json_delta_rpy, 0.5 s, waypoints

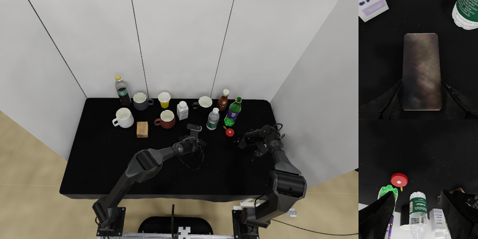R 359 -303 134, 30 27 -91, -63 77 2, 64. L 405 -67 25, 52 -11 -85, -20 -98 0, 49. Camera -98 15 1064, 52 0 -85, 3 -100 2

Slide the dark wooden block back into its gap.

{"right": {"position": {"x": -0.1, "y": 0.1, "z": -0.1}}, "left": {"position": {"x": 32.0, "y": 0.8, "z": -2.4}, "rotation": {"roll": 1.1, "pitch": -0.3, "yaw": 12.1}, "grip": 0.43}}
